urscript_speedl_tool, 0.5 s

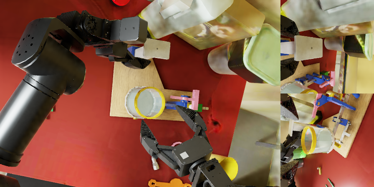R 311 674 -34, -24 70 67, -94 1 -34, 92. L 315 741 120, 86 50 -8, -10 1 -100, 44. Camera 868, 37 93 1, 93 -37 0

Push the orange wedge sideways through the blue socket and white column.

speedl(in_tool([0.000, 0.000, 0.000, 0.00, 0.00, 0.00]), a=5) # right
rq_move(0) # right
speedl(in_tool([0.000, 0.000, -0.032, 0.00, 0.00, 0.00]), a=5) # left
rq_move(155) # left
